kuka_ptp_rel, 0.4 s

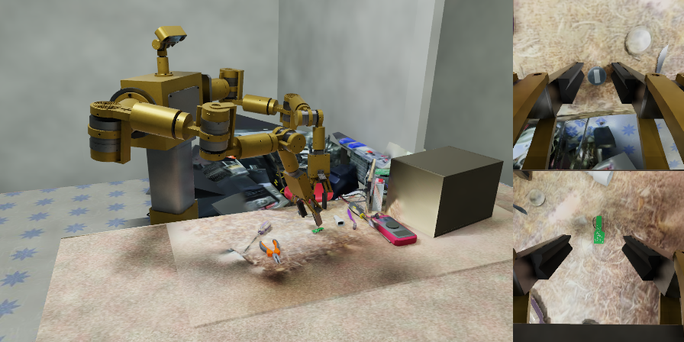R joints -8 80 6 -48 81 64 -2, 560 -50 62, 24 34 -91, 81 -58 0, 69. L joints 5 78 6 -56 -89 75 -3, 543 167 16, 7 -12 -99, -85 -53 0, 37. Camera 836 -1417 755, -32 88 -34, 94 34 0

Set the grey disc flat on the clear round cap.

R: GRIP(70.1)
L: PTP_REL {A1 0.16, A2 -0.07, A3 -0.03, A4 0.06, A5 0.00, A6 -0.14, A7 0.03}
L: GRIP(20.1)
